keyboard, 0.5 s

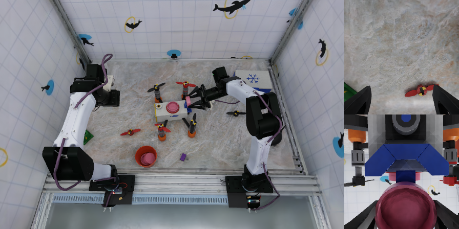R 66 810 528, -92 38 -11, 12 0 -99, 53. L -287 742 492, 0 91 41, 100 1 0, 63. Camera 950, -2 87 49, 100 2 0

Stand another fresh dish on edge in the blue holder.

R> f2 s1 j1 x40 L> x1
